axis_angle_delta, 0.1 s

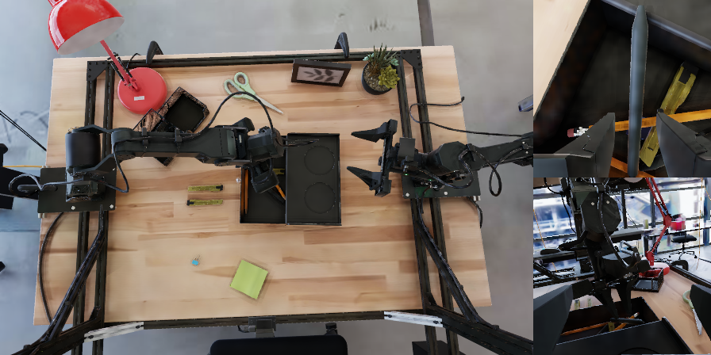R 32 -223 203, 24 97 4, 96 -24 -11, 80. L 61 -14 64, 15 -35 -92, -93 -36 -1, 26. Camera -155 -13 970, 17 -1 -98, -4 -100 0

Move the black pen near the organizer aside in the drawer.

right position: 0.0 0.0 0.0; rotation: -0.97 -0.15 0.17 0.1
left position: 0.1 -0.4 -0.9; rotation: -0.26 0.47 -0.84 0.3
